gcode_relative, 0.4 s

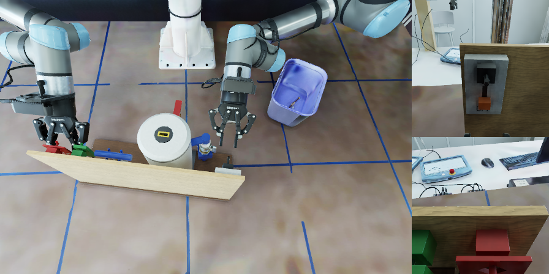R 605 -339 212, 70 -11 -71, -16 -99 -1, 56. L 596 122 223, 85 -15 -50, -17 -99 0, 38. Camera 849 21 817, -42 6 -91, 5 100 4

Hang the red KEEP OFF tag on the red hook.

T1 G91 G1 X0.0 Y0.0 Z0.0 A0.0 B0.0 C0.0 S15.7
T2 G91 G1 X0.2 Y0.2 Z-0.3 A0.0 B0.0 C0.0 S37.5
